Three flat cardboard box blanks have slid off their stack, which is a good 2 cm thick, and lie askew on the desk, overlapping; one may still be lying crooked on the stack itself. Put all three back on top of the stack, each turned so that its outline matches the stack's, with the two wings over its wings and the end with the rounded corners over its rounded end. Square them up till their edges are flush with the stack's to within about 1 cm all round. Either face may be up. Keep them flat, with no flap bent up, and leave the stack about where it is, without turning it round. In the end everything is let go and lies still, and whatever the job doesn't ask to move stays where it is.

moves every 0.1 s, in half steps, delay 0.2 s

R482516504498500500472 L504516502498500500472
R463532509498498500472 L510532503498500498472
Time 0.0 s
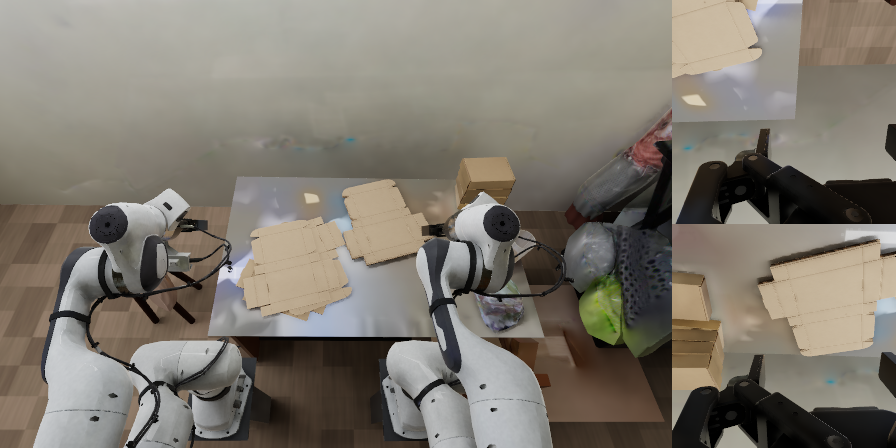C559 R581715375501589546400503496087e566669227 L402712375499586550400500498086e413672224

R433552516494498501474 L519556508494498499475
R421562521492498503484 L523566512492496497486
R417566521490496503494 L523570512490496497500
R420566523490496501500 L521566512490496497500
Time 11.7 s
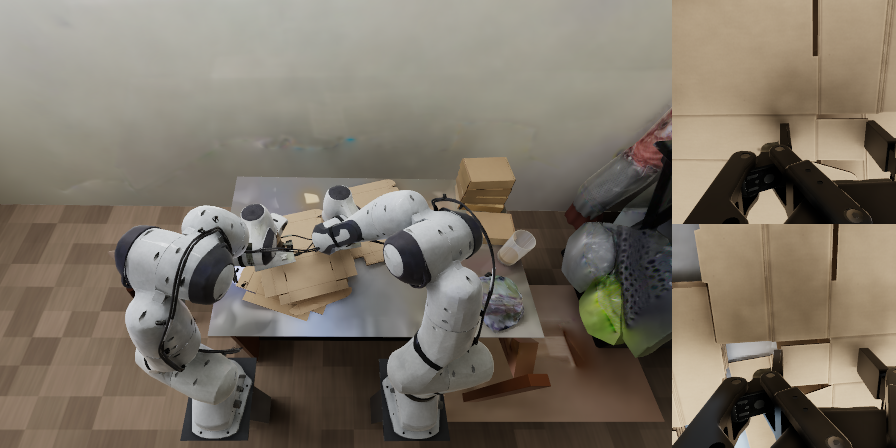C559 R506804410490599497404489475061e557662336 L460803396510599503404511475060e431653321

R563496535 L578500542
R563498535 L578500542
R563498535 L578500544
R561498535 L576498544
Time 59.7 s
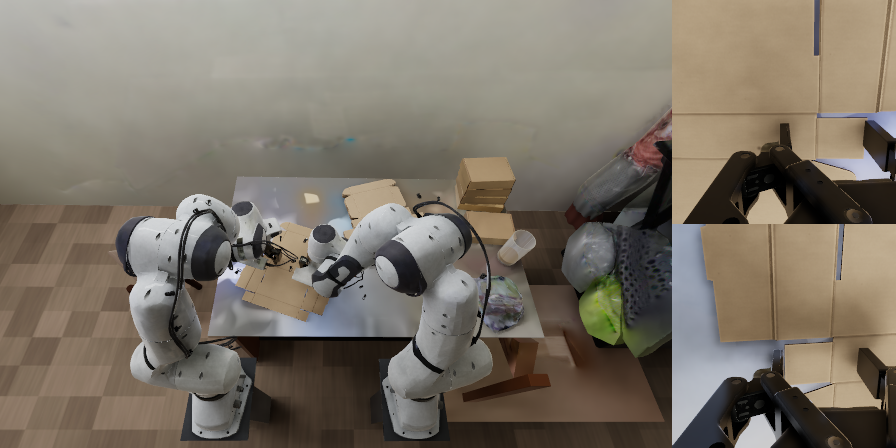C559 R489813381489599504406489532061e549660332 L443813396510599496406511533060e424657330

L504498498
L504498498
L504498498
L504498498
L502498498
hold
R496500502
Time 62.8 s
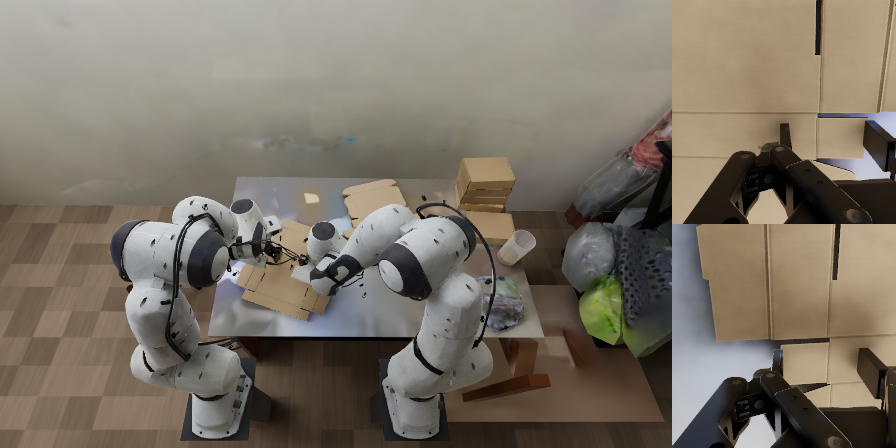C559 R488807381490599503406489532061e551657328 L443806396510599497406510532060e423653324

R498458500 L504462498
R496474500 L504478498
R496490500 L502494498
R496500500 L502506498
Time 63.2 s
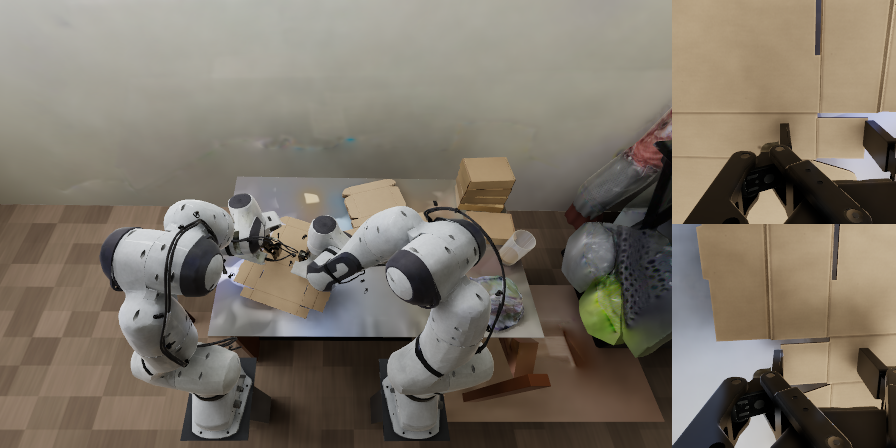C559 R489800381490599502406489532061e553654324 L443800395510599497406510532060e423651320

R496500504 L504504502
R496498504 L504502502
R496498504
R496498502
R496498502
R496498504
R496498504
R496498504
R496498504
R496498502
R505498512502498502500 L512502505
R516498521502496502500 L523502510500496500500
R535498535502492502500 L540502517500492500500
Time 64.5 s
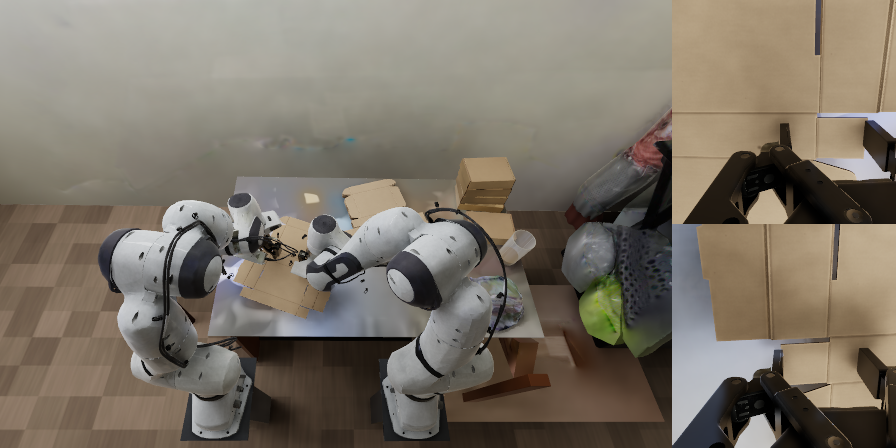C559 R490801382489599502406489532061e554654324 L444800396510599497406510532060e423651320

R546498540500488502500 L550504520500490498500
R556498549500486502500 L561504527500486498500
R563498555500484500500 L567504530498484500500
R567498556500484500500 L573502534498484500500
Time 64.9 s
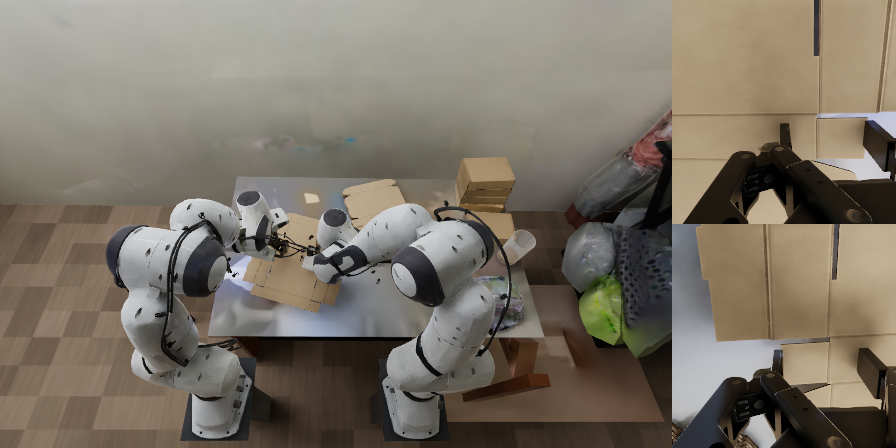C559 R499801389489599502404489524061e558654326 L453800399510599498404511524060e426652322

R565498557500484502500 L571502532500484500500
R561498557500484502500 L569502532500484500500
R563500555500484502500 L571502532500484500500
R563498555500484500500 L571502536500484500500
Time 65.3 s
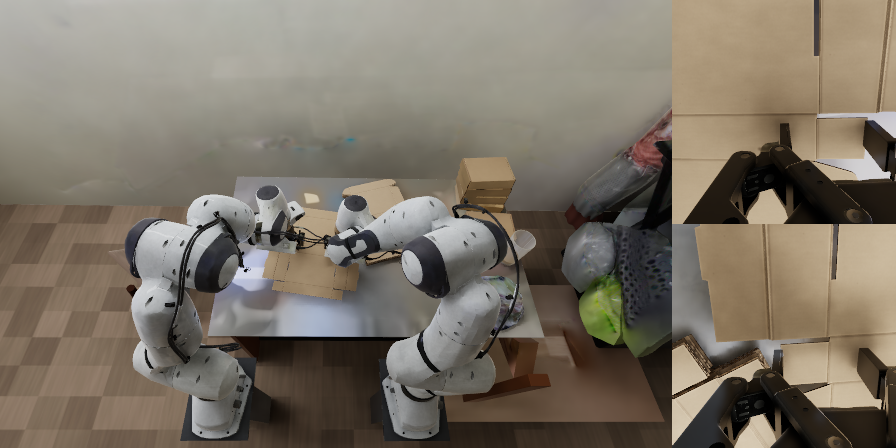C559 R515801401489599500401489512061e564656329 L467800405510599499401510512060e431656327

R563500555500484500500 L571502536500484500500
R561500553498484500500 L571502534500484500500
R563500555498484502500 L573502538500484500500
R563500555498484500500 L575500538500484500500
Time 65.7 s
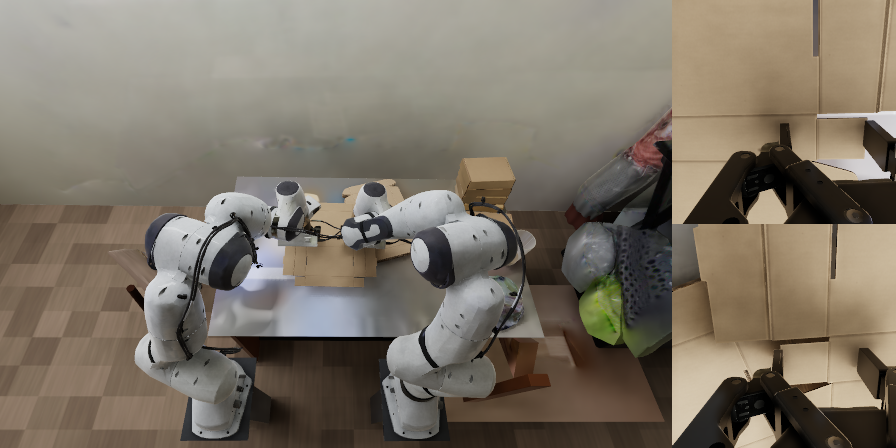C559 R531800415489599499401489499061e571659334 L483801412510599500401510499060e438661331

R563502553500484500500 L573502538500484500500
R561502553500484500500 L573502538502484498500
R561502551498484500500 L574502540502484498500
R561502551498484500500 L574500540502484500500
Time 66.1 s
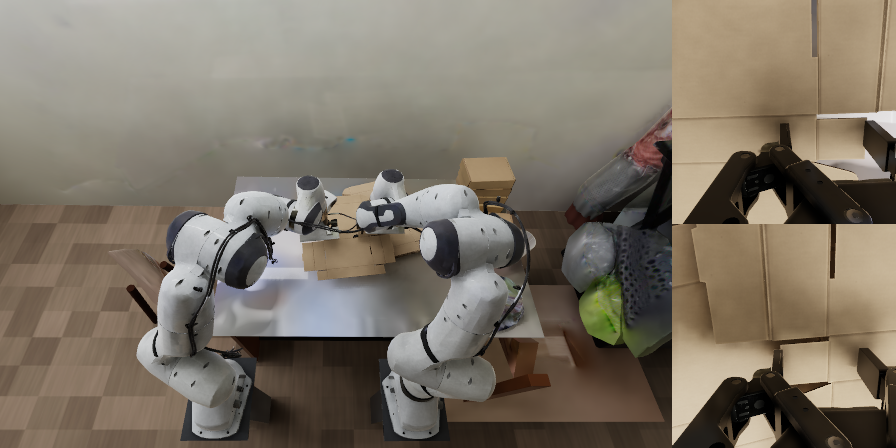C559 R546800427489599498402489487061e577663339 L499801417511599501401511487060e445666335

R561500551498484500500 L574500542500486500500
R554502544498486500500 L566500539500486500500
R543502536498488500500 L555502535502488500500
R528502524498492500500 L539500529502492500500
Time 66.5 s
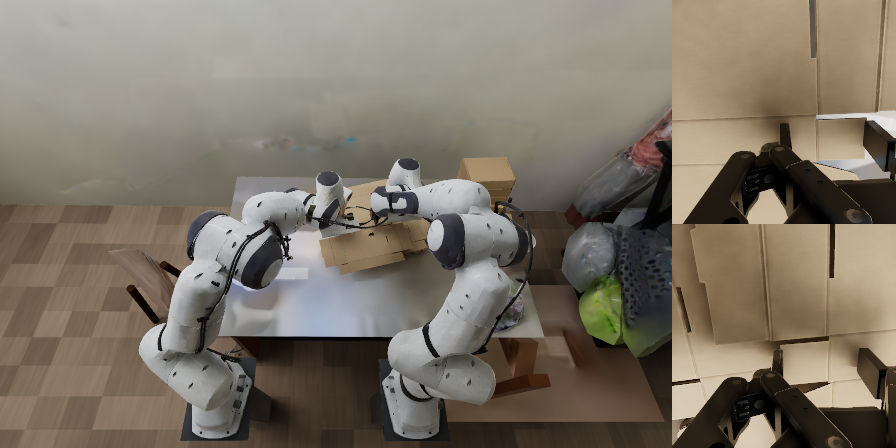C559 R559800438489599497404489476061e582668343 L513801423510599501403510476060e451672337

R523502514498494500500 L532498523502494500500
R508502503 L516498519
R500502496 L505500516
R493502491 L499502512
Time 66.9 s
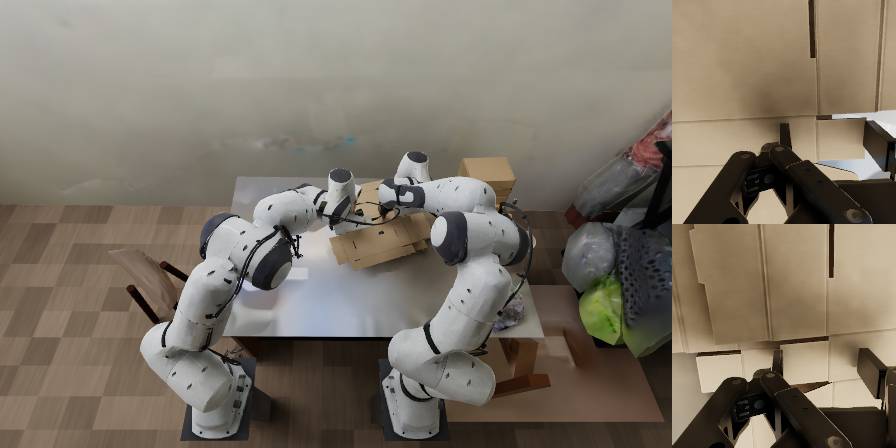C559 R563801442489599497405489472061e585671345 L518801425509600502404509473060e454676339

R495500490 L499500512
R495500492 L501500512
R497500492 L501500512
R497500492 L501500512
R497500492 L501500512
R497500492 L503500510
R497500492 L503500508
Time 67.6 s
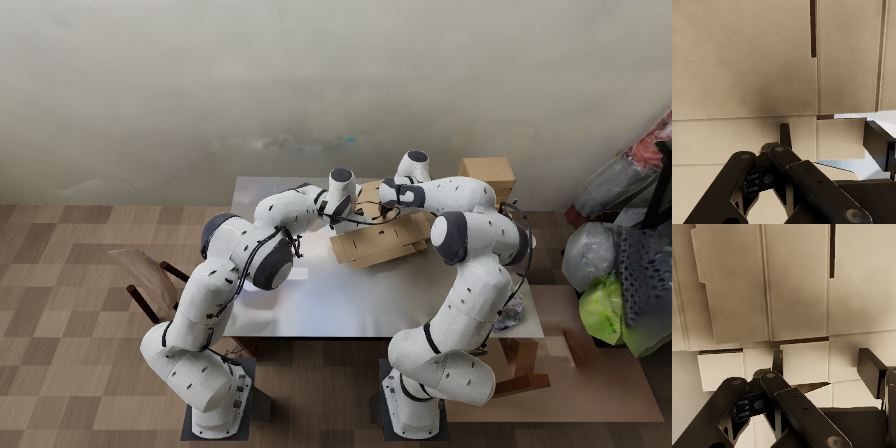C559 R563801442489599496405489472061e585671345 L518801425509600502404509472060e455676339

R497500492 L503500508
R497500494 L503500508
R497500494 L503500508
R497500494 L503500508
R497500494 L503500508
R497500494 L503500508
R497500494 L503500508
R497500494 L503500508
R504502498 L509502513
R510502501 L515504517
R523506508498502500500 L528506524
R529508512 L534506527500502498500
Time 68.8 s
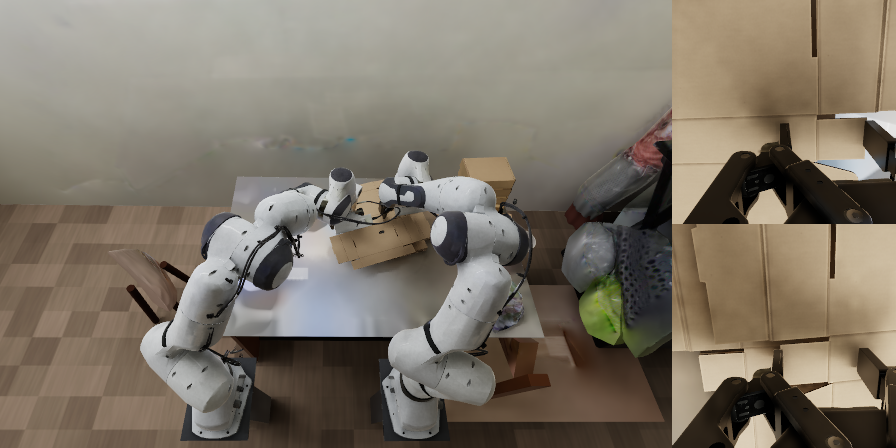C559 R564801442489599497405489472061e585671346 L519801426509600502404510473060e455678340

R538510519498502500500 L543506534
R542510521498504500500 L547510538500504498500
R538510519 L545510536
R531510515 L539508531
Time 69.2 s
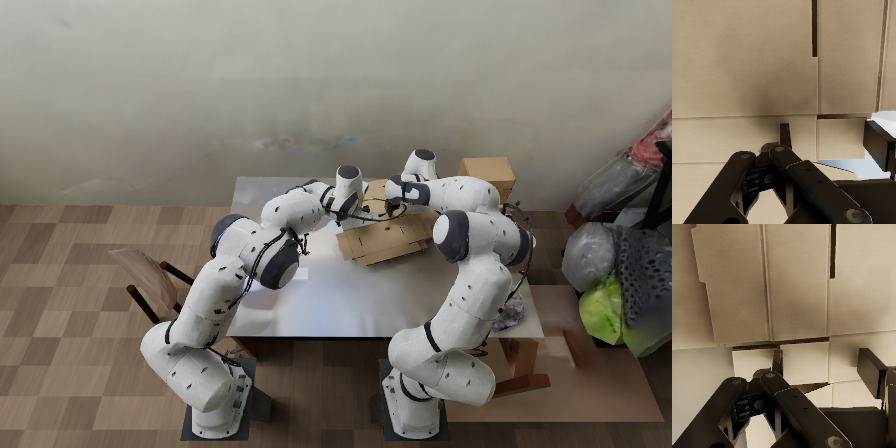C559 R573803447489599496404489475061e588675348 L528803432510599502404510475060e459685343

R521506510 L526502524
R515504507498502498500 L522500520502502498500
R506506499 L511506515
R498510496 L505510510
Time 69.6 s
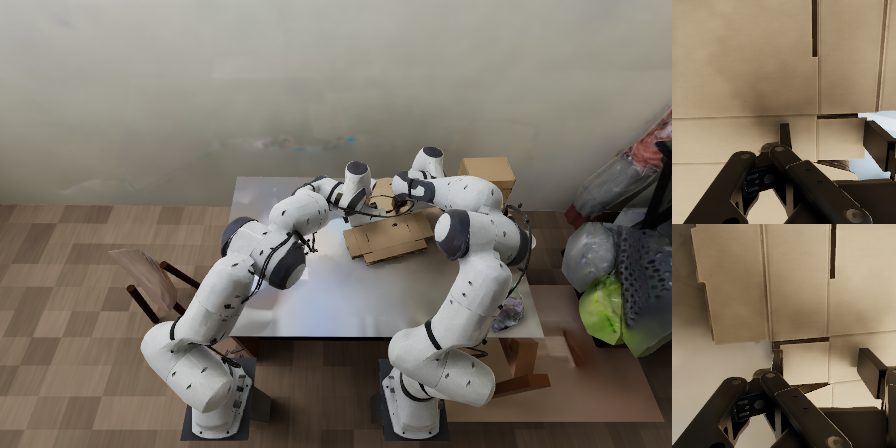C559 R578803450490599496404489475061e589677349 L532804435510599502404510475060e461691345

R494512495 L503510506
R496510496 L505504508
R498506496 L505502508
R498502496 L505502508
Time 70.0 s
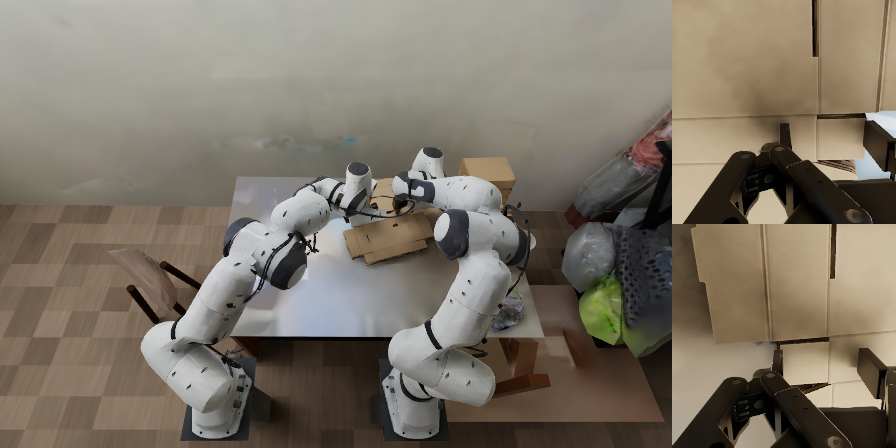C559 R578805450490599496404489476061e589678350 L532806435510599501404510475060e461693346

R496500496 L505502508
R496502496 L505502508
R496502496 L505500508
R496502496 L505500508
R496502496 L505500508
R496502496 L505500508
R496502496 L505500508
R496502496 L505500508
R496502496 L505500508
R496502496 L505500508
R496502496 L505500508
R500502498 L501500508
R504500500 L497500506
R508498499 L492496505
R510494499 L488492501
R512480499 L486480501
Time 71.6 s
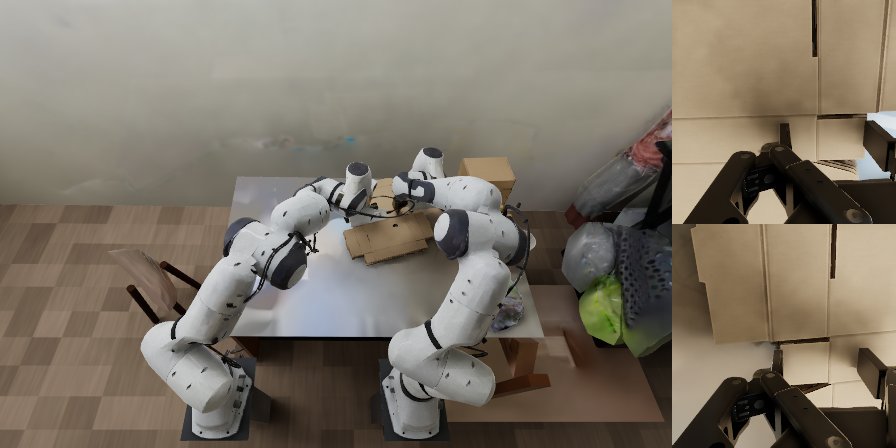C559 R579805450490599496404489476061e589678350 L533805435511599502404511476060e461691345

R514468499 L484470503
R518444496 L482450502
R520432496 L478436500
R522430498 L476432498
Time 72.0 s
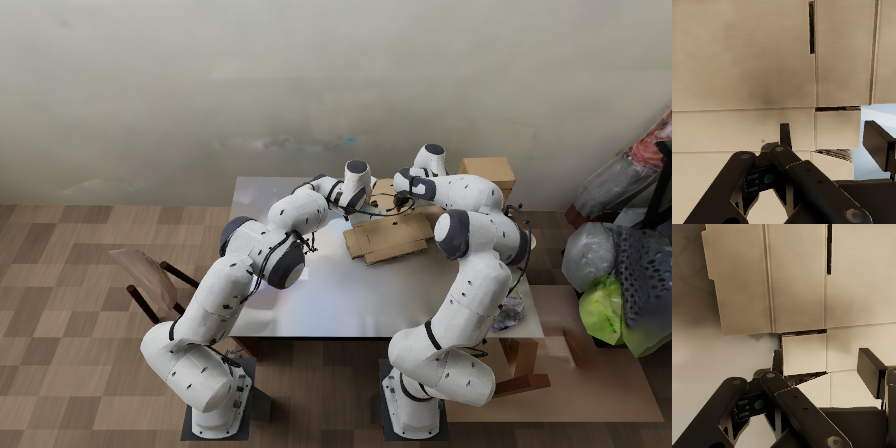C559 R580797451490599496404489476061e589675348 L532797435512599503404512476060e459686344

R522438498 L474442498
R518458498 L476462500
R518468496 L480474502
R514486497 L484490503
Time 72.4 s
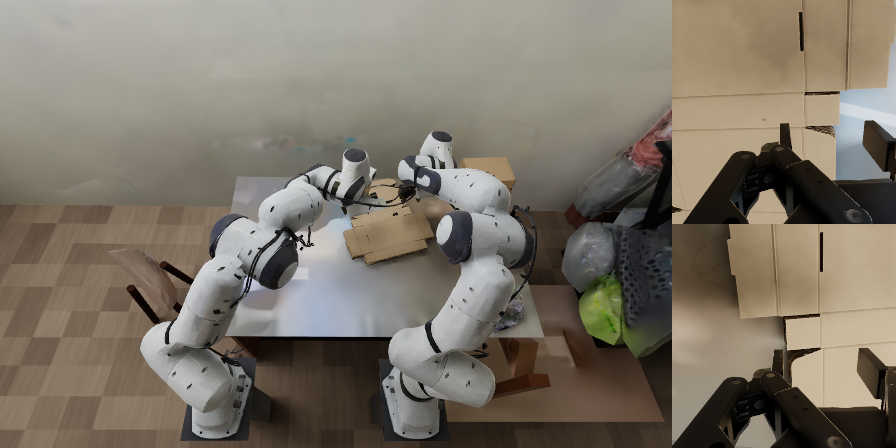C559 R582785451490599496404489476061e588671344 L530785434512599502404512476060e457681341

R512496497 L486500503
R510502495 L486504503
R510500497 L488502505
R510500497 L489500507
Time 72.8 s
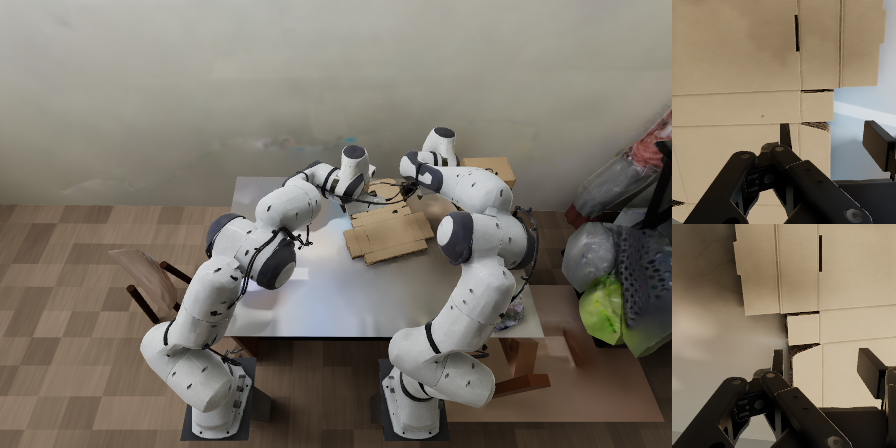C559 R582784451490599496404489476061e588670344 L529785434512599502404512476060e456679340

R508500497 L489502507
R504500498 L492502503
hold
hold
